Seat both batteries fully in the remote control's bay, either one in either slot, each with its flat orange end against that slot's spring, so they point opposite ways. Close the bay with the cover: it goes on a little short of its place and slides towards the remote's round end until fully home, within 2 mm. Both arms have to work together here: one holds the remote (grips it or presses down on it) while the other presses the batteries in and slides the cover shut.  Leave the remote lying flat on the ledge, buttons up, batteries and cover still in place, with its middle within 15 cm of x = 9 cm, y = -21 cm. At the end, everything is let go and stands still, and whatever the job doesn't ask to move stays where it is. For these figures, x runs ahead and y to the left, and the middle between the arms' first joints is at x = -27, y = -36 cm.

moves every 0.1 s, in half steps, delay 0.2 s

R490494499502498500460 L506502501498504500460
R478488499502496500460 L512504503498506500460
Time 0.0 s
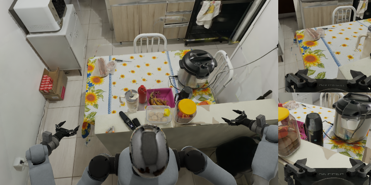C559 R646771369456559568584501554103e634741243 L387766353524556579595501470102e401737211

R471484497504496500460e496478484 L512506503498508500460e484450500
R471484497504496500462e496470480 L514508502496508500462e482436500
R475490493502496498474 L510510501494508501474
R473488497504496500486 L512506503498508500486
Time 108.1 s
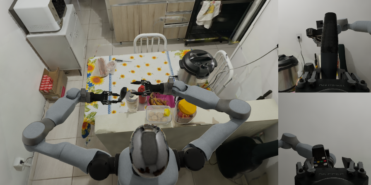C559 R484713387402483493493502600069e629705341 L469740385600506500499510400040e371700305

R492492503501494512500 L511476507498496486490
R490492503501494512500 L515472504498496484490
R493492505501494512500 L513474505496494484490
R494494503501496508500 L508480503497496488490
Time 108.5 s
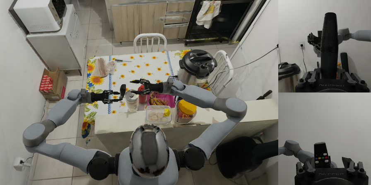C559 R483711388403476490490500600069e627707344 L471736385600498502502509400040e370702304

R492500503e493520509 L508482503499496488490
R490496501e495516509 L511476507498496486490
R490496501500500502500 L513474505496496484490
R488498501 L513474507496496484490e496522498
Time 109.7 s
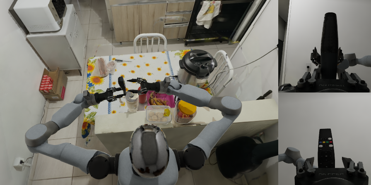C559 R479709388405471488488499599069e623710348 L477723388596472510511502401040e370707305

R496500498 L504492502e498520496
R492498497 L500496502
R490498497
R487498495
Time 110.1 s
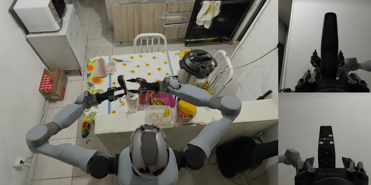C559 R478709389405471489488499599069e623710349 L478721388594468510512501401040e369710305

R489498495
R489498495
R489498495
R489498495
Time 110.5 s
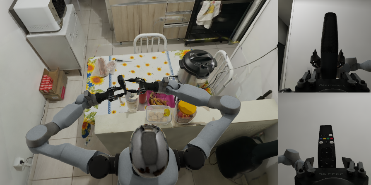C559 R477708388405471489488499599069e622710349 L478721388594468511512501401040e369710305

R492498497 Le497514494
R492498497 Le497516494
R490498497
R492498497
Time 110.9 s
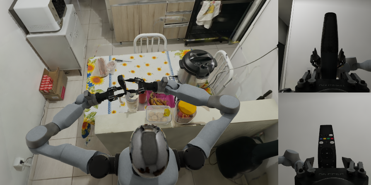C559 R475708388405471488488499599069e621710350 L478721388594468511512501401040e369711305

R492496497e495510507
R490496497e493510507
R492500497
R496504497
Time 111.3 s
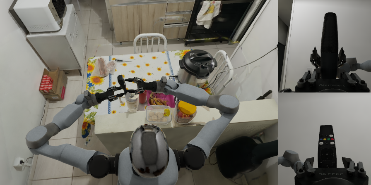C559 R474707388405471489488499599069e621710351 L478720388594468511512501401040e369711304

R498504496
R498504496
R498504498
R498504498
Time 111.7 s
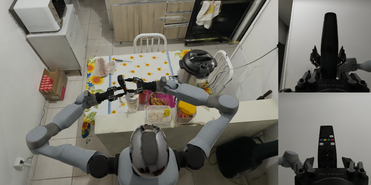C559 R474707388405471488488499599069e620711351 L478720388594468511512501401040e369712304

hold
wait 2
R500500500500498502464
R500500500500498502464
R500500502500500500474
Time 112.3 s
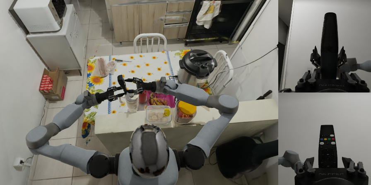C559 R473707387405471487487499599059e620711351 L478720388594468511512501401040e369712304

R500498502500500500488
R500498502500500500488
R500498502500500500488
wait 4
L502500500500500500530
L502502500500500500530
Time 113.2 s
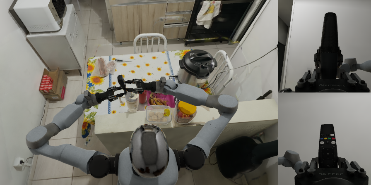C559 R473707387405471487487499599045e620711352 L478720388594468511512501401040e369712304

L500502500500500500523
L500502500500500500507
hold
hold
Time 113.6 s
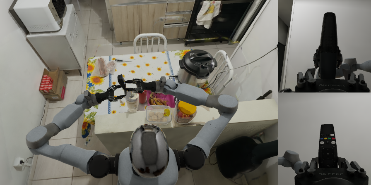C559 R473707388405471488487499599045e620711352 L478720388594468511512501401068e369712304

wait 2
L490504499
L478508499
L470508500
L470508500
L480506500
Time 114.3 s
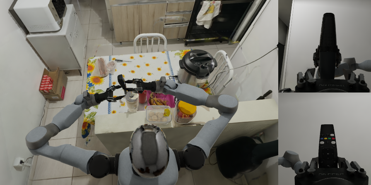C559 R473707388405471488487499599045e620711352 L474722388594468511512502401069e369712303

R502512496502500496490 L484502500498498498500
R501524494501500494490 L483500496e494512483
R503532496499502492490 L483500492496500498500
R504536498499502490490 L485498492
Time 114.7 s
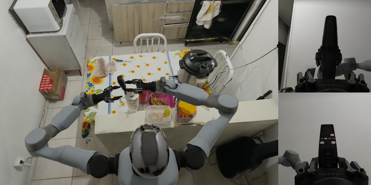C559 R473709387405473487487498599045e620711351 L471723387594468512513501401069e368713301

R503534496499502490490 L485496494498500498500
R503532496499502490490 L485496494
R503532496499500490490 L485498494496500498500
R504524500499500494490 L489498495
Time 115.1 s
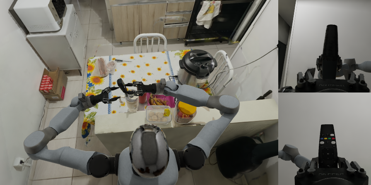C559 R473714385403478487487499599045e621710350 L468723386594467512512499401069e367714298

R504524500501502494490 L489494493
R504530498501502492490 L489492489498500498500
R503532496499502490490 L489490489496500498500
R503534496499502490490 L489490489
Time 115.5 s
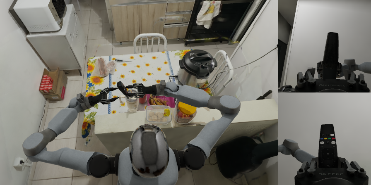C559 R474720384402484487488498599045e622710349 L465723385594467513513496401069e367715295

R505532495499500490490 L489490489498500498500
R505534495499500490490 L489490489496500498500
R505532495501502490490 L488488487
R504524498499502492490 L491490491
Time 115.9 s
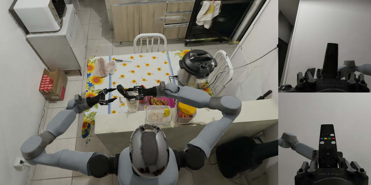C559 R474726383401490487487499599045e623709348 L463721383593467514513492401069e366715292

R503524496499500494490 L493492491498500498500
R503530496501502492490 L493492491
R503534496499502490490 L491490489498500498500
R503532496499500490490 L491490489496500498500
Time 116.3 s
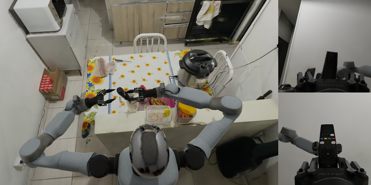C559 R474731382401496488488499599045e624708348 L461720381593467515513490401069e366716288

R503534496501502490490 L489490489
R503534496501502490490 L491488489498500498500
R505532493499500490490 L491490489498500498500
R504524500499502494490 L493492493
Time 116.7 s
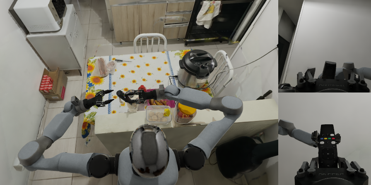C559 R474736380401502488488499599045e624707347 L459719379593466516513488402069e365716285

R504524498499502494490 L493492493498500498500
R503530496499502492490 L493490491
R505534495499502490490 L491490491496500498500
R505532495499500490490 L493490491
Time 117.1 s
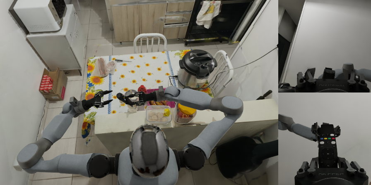C559 R475741379401507489489499599045e624707347 L458719378592466517513486402069e365717283

R505532495501500490490 L493490491498500498500
R503532496501502490490 L493490491
R503532492499502490490 L491492491498500498500
R503524494499500494490 L493492493
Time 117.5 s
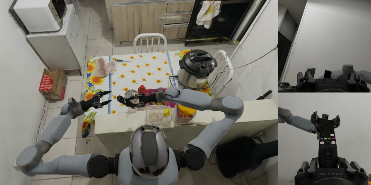C559 R475748378402515489489500599045e624706347 L456717376592466518513482402069e365718279

R503524496499500494490 L495492493498500498500
R503530496501502490490 L495490493496500498500
R503536494501502488490 L491490493
R501532492499500490490e500504502 L491490493498500498500
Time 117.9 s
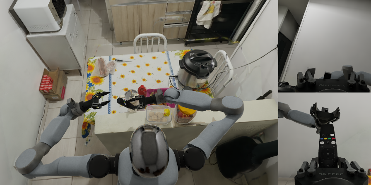C559 R476753377403520490490500599045e624706347 L455717375592466519513479403069e365718276

R501534492499500490490 L493492493496500498500
R501532492501500490490 L493492491
R501524492501500492490 L493492493498500498500
R503526494499500490490 L493492495496500498500
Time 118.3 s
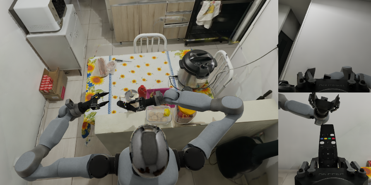C559 R476758376404526490490500599045e624706347 L453716374592466520513477404069e365719274

R503530494499500488490 L493490493
R501534494501502488490 L493490493498500498500
R503534492500502486490 L493492491496500497500
R503534490500500486490 L493490491496500497500
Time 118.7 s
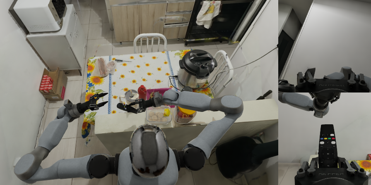C559 R476764375406534491491500600045e623704347 L452715373591466521513474404069e365719271

R501522494501500492490 L495492493
R503524494501500490490 L493492495496500498500
R503532494500500486490 L493492493494500499500
R503532492500500484490 L491490493496500497500
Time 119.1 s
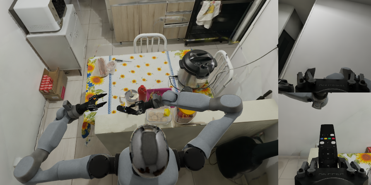C559 R477768373409541491491500600045e622703348 L450715371591465522512471405069e366720269

R503532492500500484490 L493490493496500497500
R501524494501500490490 L493492493
R503526494501502488490 L493492495496500498500
R505532493500502482490 L493492495494500499500
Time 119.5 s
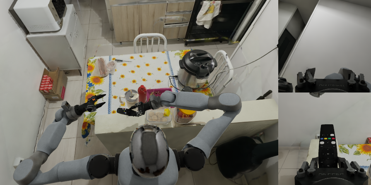C559 R477774372414550492491500600045e619700350 L449714370590465524512466407069e366721265

R503530488502500482490 L493492493494498497500
R501526492502500484490 L493492493494498497500
R503528492500500482490 L493492493494500499500
R503532494500502480490e478490515 L493492495492500497500
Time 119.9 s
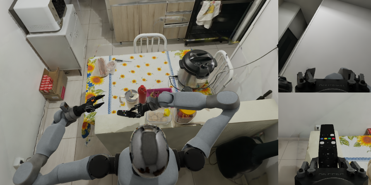C559 R478780371421560493492500600045e616697352 L447713369590465526511461409069e367722262

R503532494502502480490e476490515 L493492495492500497500
R501528492501500478490 L493492493492500497500
R501528492503500473490 L491492493490498497500
R500522496504500479490 L493494493492498497500
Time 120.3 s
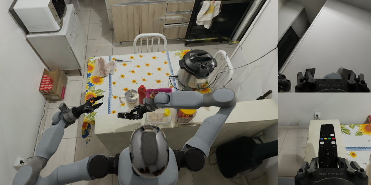C559 R479786370429571494493501600045e611695355 L446712368589465528511456411069e367722259

R502520498502500480490 L495494493492500497500
R504524502501502476490e437448514 L495496495490500497500
R498516504504502481490e435440510 L496496497492500497500
R505520505504500481490 L496496497494500497500
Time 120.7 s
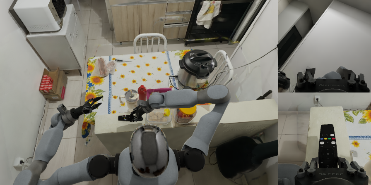C559 R479791368442581495493501600045e603689358 L445711366589465531510450414069e368723255

R507522505502502480490 L496496497494500497500
R505520505502502482490e434452500 L496496497
R501514506503500492490e447454494 L498496498
R505516509
